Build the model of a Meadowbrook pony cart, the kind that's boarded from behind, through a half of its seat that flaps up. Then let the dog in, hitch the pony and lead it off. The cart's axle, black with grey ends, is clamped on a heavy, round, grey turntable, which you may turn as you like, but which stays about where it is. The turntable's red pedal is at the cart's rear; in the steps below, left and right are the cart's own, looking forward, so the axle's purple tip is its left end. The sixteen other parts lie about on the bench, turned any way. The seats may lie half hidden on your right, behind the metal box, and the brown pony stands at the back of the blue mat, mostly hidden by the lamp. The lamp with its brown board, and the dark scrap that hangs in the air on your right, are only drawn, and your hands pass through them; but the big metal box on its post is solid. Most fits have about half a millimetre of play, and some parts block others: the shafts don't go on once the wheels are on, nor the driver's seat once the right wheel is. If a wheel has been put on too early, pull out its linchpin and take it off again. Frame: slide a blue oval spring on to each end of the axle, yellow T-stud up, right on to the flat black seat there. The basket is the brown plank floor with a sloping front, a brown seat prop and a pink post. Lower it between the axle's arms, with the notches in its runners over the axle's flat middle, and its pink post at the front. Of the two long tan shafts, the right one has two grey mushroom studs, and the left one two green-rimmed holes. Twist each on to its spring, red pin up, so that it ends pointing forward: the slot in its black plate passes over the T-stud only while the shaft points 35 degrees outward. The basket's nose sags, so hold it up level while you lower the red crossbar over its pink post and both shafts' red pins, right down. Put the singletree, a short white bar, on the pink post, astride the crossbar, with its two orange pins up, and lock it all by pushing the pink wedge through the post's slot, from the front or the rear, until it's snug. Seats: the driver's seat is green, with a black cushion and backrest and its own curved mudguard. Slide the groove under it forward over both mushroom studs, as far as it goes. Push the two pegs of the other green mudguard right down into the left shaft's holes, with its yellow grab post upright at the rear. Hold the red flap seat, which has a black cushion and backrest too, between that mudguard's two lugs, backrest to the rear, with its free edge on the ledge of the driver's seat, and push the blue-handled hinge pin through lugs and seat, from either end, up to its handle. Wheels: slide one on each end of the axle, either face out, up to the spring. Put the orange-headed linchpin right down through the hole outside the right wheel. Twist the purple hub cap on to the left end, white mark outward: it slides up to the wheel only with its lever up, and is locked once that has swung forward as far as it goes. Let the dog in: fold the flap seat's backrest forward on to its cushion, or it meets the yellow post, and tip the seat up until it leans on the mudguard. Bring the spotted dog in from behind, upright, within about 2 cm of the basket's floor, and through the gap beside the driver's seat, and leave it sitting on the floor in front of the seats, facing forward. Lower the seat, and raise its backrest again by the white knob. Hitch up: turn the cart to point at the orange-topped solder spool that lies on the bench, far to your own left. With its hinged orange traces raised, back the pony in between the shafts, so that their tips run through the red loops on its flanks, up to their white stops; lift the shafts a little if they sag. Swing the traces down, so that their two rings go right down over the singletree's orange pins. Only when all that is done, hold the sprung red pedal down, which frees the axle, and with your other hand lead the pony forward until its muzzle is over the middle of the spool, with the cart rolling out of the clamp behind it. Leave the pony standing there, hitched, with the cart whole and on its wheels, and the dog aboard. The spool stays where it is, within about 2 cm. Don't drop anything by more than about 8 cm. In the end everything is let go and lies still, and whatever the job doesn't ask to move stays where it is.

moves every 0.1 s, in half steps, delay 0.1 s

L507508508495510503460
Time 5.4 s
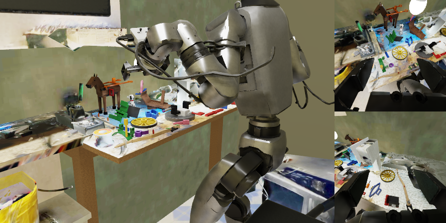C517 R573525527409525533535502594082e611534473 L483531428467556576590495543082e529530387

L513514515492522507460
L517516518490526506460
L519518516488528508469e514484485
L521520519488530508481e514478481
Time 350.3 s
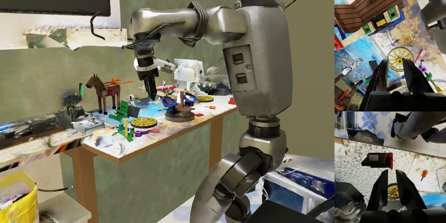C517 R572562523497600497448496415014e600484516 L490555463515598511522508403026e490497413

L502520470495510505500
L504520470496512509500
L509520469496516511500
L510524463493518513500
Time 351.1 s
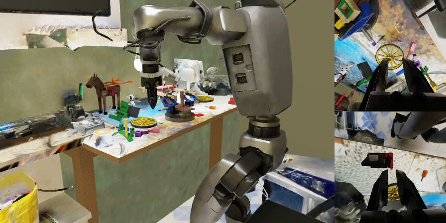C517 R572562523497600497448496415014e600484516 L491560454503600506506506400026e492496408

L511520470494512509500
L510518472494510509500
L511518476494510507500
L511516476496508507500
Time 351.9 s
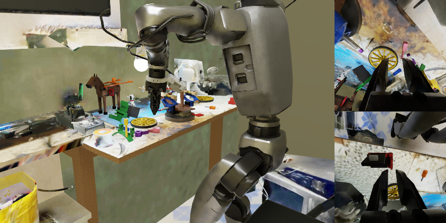C517 R572562523497600497448496415014e600484516 L492563449493600505495504400026e493496405

L511514480495506505500
L510512482495504503500
L510512482496504501500
L510512482496504501500
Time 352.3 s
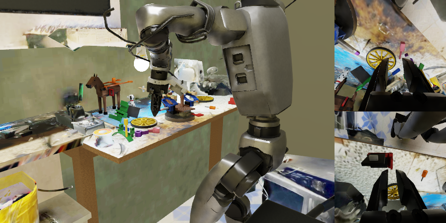C517 R572562523497600497448496415014e600484516 L492563447489599504493503400026e494496404

L510512482495504503500
L510510482
L510510482495504503500
L510512482
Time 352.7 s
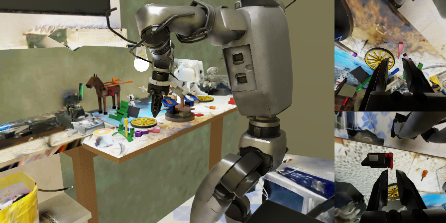C517 R572562523497600497448496415014e600484516 L492564446486599504491503400026e494496404

L512512482496504501500
L512512482496504501500
L512512482497504503500
L512512482
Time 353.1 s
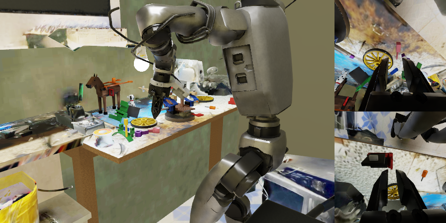C517 R572562523497600497448496415014e600484516 L493565445483599504489502401026e494496403

L512510484
L509508488
L511508488
L511508488495502497500
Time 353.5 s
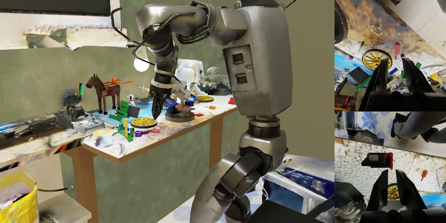C517 R572562523497600497448496415014e600484516 L493565444482598504488502401026e494497403

L511508488495502497500
L511508488
L510508490
L510508490
L508506491
L508506491
L508506491
L508506491
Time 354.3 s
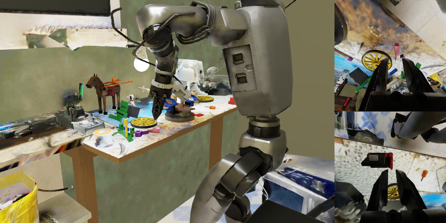C517 R572562523497600497448496415014e600484516 L493565444482598504488502401026e494497403

L508506491
L508506491
L508506491
L508506491
L505504495
L503502497
hold
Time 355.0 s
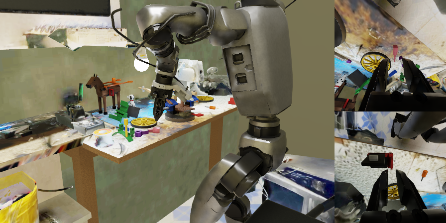C517 R572562523497600497448496415014e600484516 L494566443483599503488501401026e494497403

hold
L500508498
L500516498
L498520500
L494518501
L494516499
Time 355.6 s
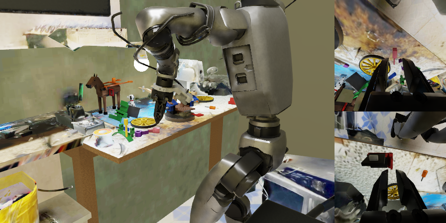C517 R572562523497600497448496415014e600484516 L495568443484599502487500401026e494498403

L494514499
L496512499
L496512501
L498512500
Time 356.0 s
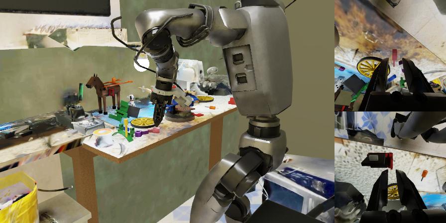C517 R572562523497600497448496415014e600484516 L494570443484599502487500401026e494499404

L496512499
L496510499
L496508501
L498508502
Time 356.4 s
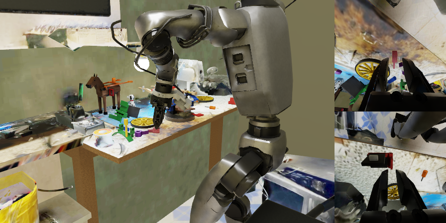C517 R572562523497600497448496415014e600484516 L494572443484599502487500401026e493500405

L498506500
L498508500
L496508499
L496510499
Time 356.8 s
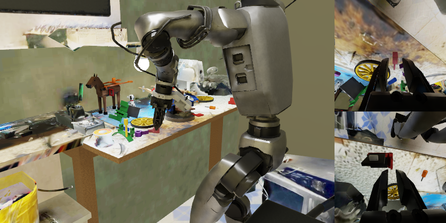C517 R572562523497600497448496415014e600484516 L494573443484599502487500401026e493501405

L496508499
L498508500
L496508501
L498510502
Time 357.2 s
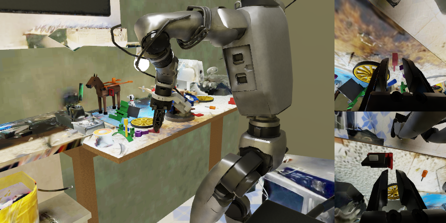C517 R572562523497600497448496415014e600484516 L494574443484599502487500401026e493502405

L496506499
L498504500
hold
hold
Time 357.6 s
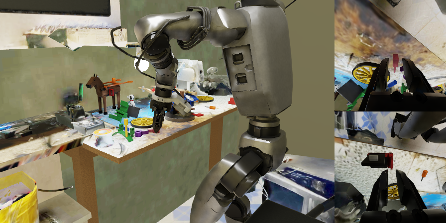C517 R572562523497600497448496415014e600484516 L494575443484599502487500401026e493502406

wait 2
L498502500500500500474
L498500500500500500474
L500500500500500500487
L500500498500500500491
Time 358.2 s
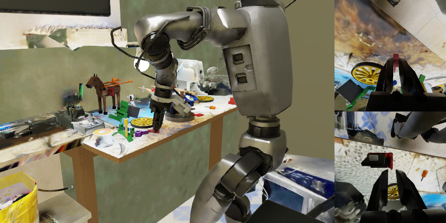C517 R572562523497600497448496415014e600484516 L493575443483599502488500401010e493502406

L500500500500500500491
L500500498500500500491
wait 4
L502488500
L502476500
L502466502
L503464507
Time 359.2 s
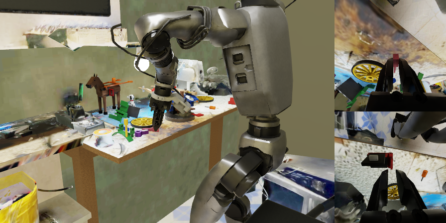C517 R572562523497600497448496415014e600484516 L493573442483598502488500401010e493501405

L506466511502504498491
L506466518502508498491
L506466520503508497491
L508466520501508496491
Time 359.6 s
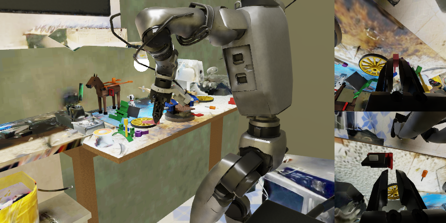C517 R572562523497600497448496415014e600484516 L493567444483598503486501401010e494498404

L508468518501508496491
L508466518502508498491
L507470516502506498491
L506470518502506498491
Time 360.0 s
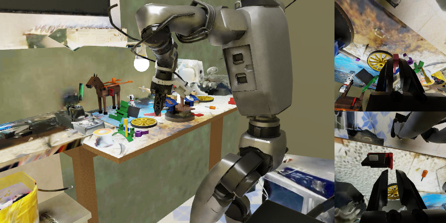C517 R572562523497600497448496415014e600484516 L494562446484599504481501402010e494496404

L506468520500508498491
L506466522500508498491
L508466520500510498491
L508468520503510497491
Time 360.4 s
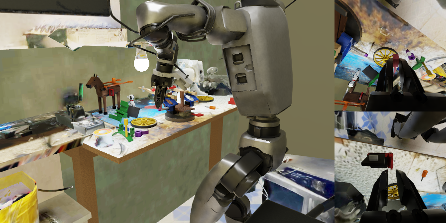C517 R572562523497600497448496415014e600484516 L495557449485599504478501402010e494494404

L508468520503510497491
L506468520502508498491
L507474526502510498491
L509478533502512498491
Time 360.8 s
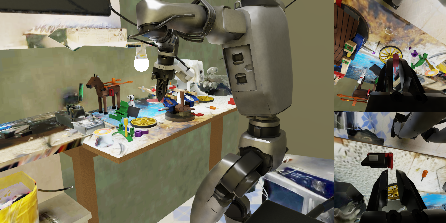C517 R572562523497600497448496415014e600484516 L497552452487599506472502404010e493493406

L509482535502514498491
L507482534502514498491
L507482534502514498491
L504484529502512498491
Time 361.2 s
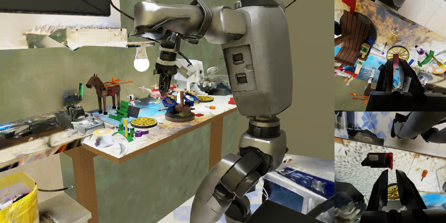C517 R572562523497600497448496415014e600484516 L499550457489599507462503407010e491493410

L503488531502512500491
L505490534502514500491
L508492539502516500491
L506492538502516500491
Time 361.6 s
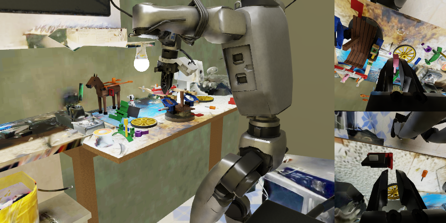C517 R572562523497600497448496415014e600484516 L501549462490599508454502411010e490494415

L506492538502514500491
L506490538504514501491
L506490538504516501491
L506490540504516501491
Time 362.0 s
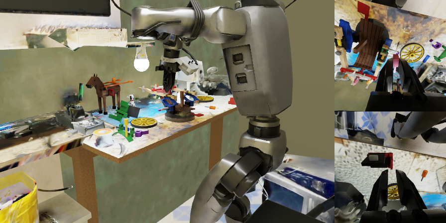C517 R572562523497600497448496415014e600484516 L503550467492599508446502416010e489495421

L505490542504516501491
L504490538503516503491
L504490538503516503491
L504490538503514503491
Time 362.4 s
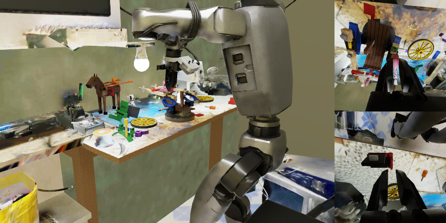C517 R572562523497600497448496415014e600484516 L505550472493599509437502422010e489496426

L505490536503514503491
L503490533503512503491
L501490531503512503491
L502490529503510503491e505484526
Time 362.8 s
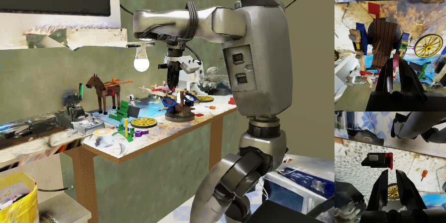C517 R572562523497600497448496415014e600484516 L506550476493599509431502427010e489496431

L501490525503508503491e504482519
L501492523502508500491
L504494519502506498491
L504490521504506501491
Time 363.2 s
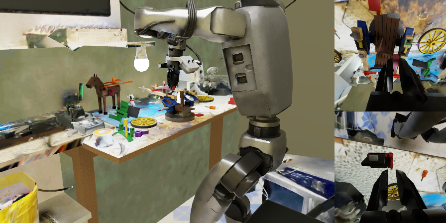C517 R572562523497600497448496415014e600484516 L506550479492599509428501431010e489494434

L504488521504506501491
L503488523504506501491
L502490521504506501491
L500490520504506501491
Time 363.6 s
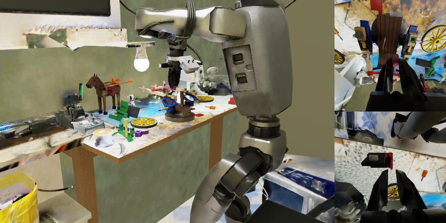C517 R572562523497600497448496415014e600484516 L507550481493599509425501434010e490495436

L500488520504506501491
L500488518504504501491
L502488519506504501491
L502488519505504503491
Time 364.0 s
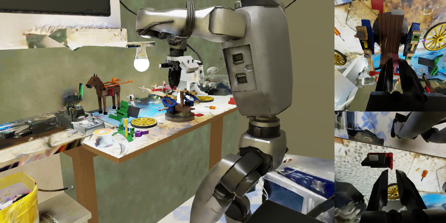C517 R572562523497600497448496415014e600484516 L508550482493599509424501436010e490495437

L502488519503504503491
L500488518504504501491
L498488518
L500488518504504501491
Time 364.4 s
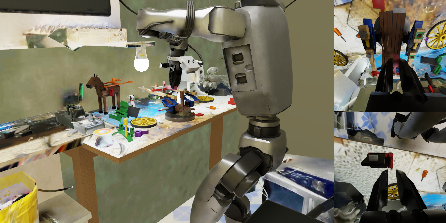C517 R572562523497600497448496415014e600484516 L508550483493599510422500437010e491495439

L502488521506506501491
L502486519505504503491
L499486516
L499486514
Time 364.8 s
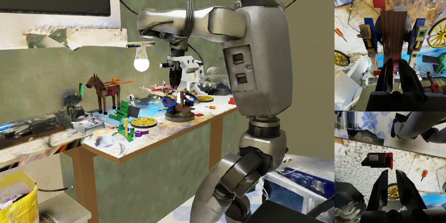C517 R572562523497600497448496415014e600484516 L509550484493599510420501440010e491495440

L497488512
L497488512
L497488512
L497488512
L499488512
L500488510
L500488510
L498488510
L497488512
L497486512
L498488510
L499482516506502499491
L498476520508502500491
L498476520508502502491
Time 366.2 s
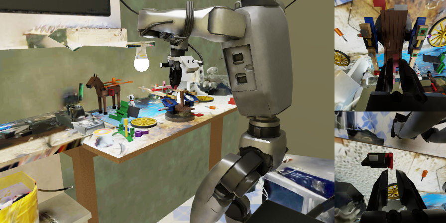C517 R572562523497600497448496415014e600484516 L508550485492599510420500440010e491495440

L500480518506500501491
L501486513
L500488508
L501490506
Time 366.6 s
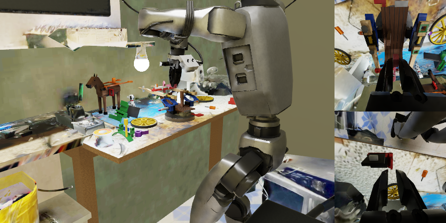C517 R572562523497600497448496415014e600484516 L508549486492599511420500440010e491494440

L501492506
L503494505502500498491
L501496504
L501494506
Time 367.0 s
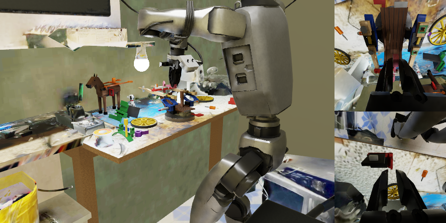C517 R572562523497600497448496415014e600484516 L508550485492599511420501440010e491494440

L501492506
L500490508
L500490508
L500490508
L500490508
L500490508
L500490508
L500492508
L500492508
L500492508
L500492508
L500492508
L502488511
L501484513503500503491
L501486513
L502488509
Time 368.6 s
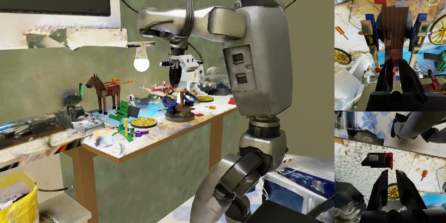C517 R572562523497600497448496415014e600484516 L508549486492599512420501440010e491494440

L501494504
L502496502
L500498502
L500498500500500498491
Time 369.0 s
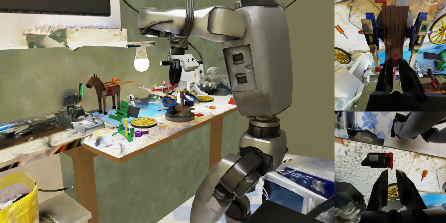C517 R572562523497600497448496415014e600484516 L508549486492599512420500440010e491494441

hold
hold
hold
hold
